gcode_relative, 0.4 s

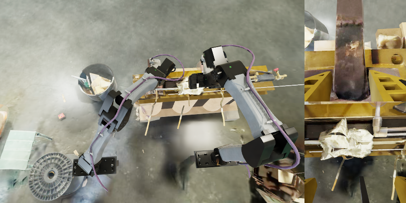R 333 -238 172, 30 0 -95, 1 -100 1, 92. L 455 -10 21, 52 14 -84, 3 -99 -15, 40. Camera 19 17 866, 32 -2 -95, -6 -100 0

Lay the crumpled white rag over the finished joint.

T1 G91 G1 X0.0 Y0.0 Z0.0 A0.0 B0.0 C0.0 S92.7
T2 G91 G1 X0.0 Y-0.4 Z0.1 A0.0 B0.0 C0.0 S0.0
